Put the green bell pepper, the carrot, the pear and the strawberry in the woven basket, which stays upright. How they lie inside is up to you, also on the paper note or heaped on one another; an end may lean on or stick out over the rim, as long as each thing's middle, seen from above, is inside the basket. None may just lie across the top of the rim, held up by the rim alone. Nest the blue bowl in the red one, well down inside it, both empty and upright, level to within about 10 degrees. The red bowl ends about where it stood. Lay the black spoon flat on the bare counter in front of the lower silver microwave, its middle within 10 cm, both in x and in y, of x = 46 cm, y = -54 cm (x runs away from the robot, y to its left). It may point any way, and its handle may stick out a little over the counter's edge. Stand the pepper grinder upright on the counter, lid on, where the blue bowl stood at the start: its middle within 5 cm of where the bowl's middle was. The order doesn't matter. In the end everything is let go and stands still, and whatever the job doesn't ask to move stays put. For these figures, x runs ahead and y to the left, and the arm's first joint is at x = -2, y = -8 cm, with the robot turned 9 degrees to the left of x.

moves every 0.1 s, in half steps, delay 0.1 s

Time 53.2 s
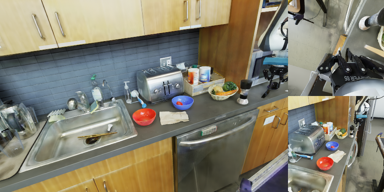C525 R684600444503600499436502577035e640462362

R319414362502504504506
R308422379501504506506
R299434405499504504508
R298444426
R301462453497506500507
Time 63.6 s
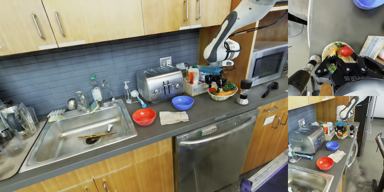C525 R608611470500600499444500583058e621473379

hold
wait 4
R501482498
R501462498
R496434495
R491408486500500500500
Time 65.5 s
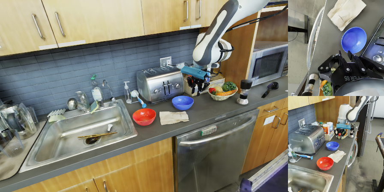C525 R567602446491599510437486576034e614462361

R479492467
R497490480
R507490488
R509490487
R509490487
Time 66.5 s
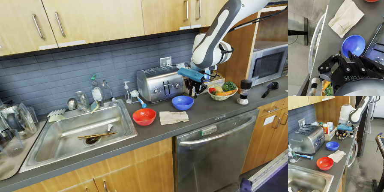C525 R563601440491599512438485577034e613461358

hold
R499504502
R499504502
R499504502
R499504502
R499504502
R499504502
R499504502
R498516503
R496526502
R494550505
R491568506
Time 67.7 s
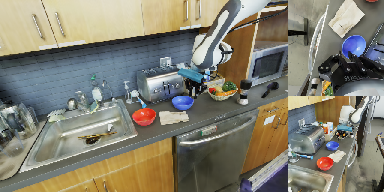C525 R563602440491599512438485577034e613461359

R490576510
R488576513
R487564515
R486550519
R487528518
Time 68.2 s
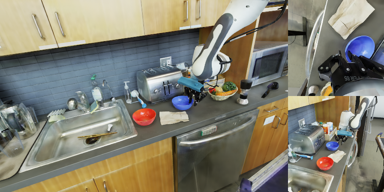C525 R563615440491599512438485577034e609466366

R489512515
R491500513
R492496511
R491496508500500500467
R492498507500500500467
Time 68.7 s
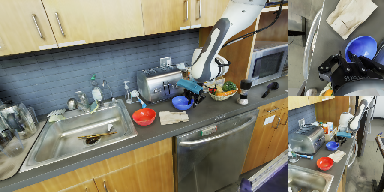C525 R562617441490599512438485577032e608468369

R494498505500500500470
R495500504500500500480
R498500503500500500489
R500502500498500499495
R501490498498500499495
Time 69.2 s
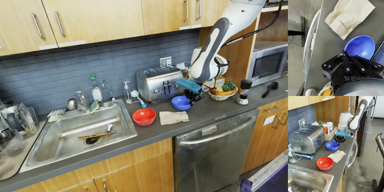C525 R561617442490599512438484577005e608468369

R501476498
R503450500
R504424498
R507418498
R509422494
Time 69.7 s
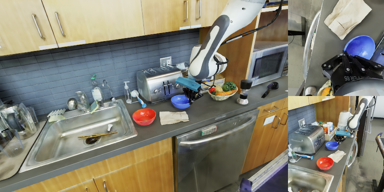C525 R560613443490599512438485577005e608467367

R509444492
R511466488
R512482487
R512488487
R512490487
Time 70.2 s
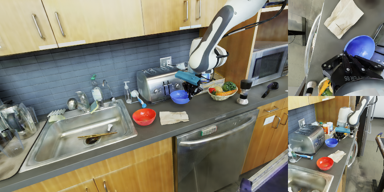C525 R560606444490599512438484577005e610464363

R512490487
R511488488
R507488490
R505490494
R501494496
hold
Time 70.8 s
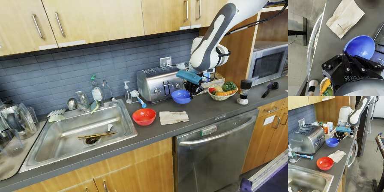C525 R561604442491599512438485577005e611463361

hold
R499504502
R500504503
R499504504
R499504504
R498504503
R498504503
R498504503
R498504503
R486504495
R472504487
R435500467
R402496448
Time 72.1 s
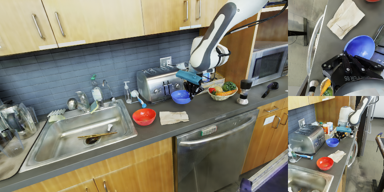C525 R560604440491599511438485577005e610463360

R370484434
R351472430
R344460435
R344452442
R343454447
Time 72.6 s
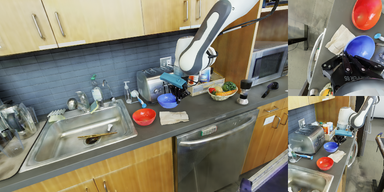C525 R534601426489599511437485576005e604463356

R344460450
R348484453
R354506455
R382538465
R406562476
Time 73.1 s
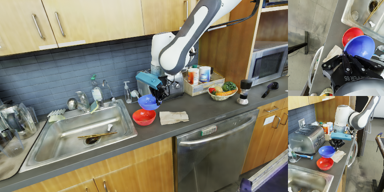C525 R507594413489599511437485576005e595465352

R443574493
R467576508
R480566517
R485558521506502502496
R486546519506502502496
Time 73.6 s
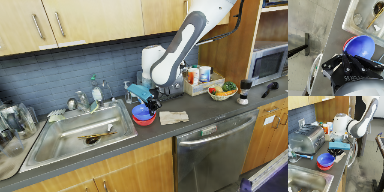C525 R499607409491599509437487577005e586472355

R488540516506502502496
R488526513506502502496
R487514511506502502496
R490514510
R490512510
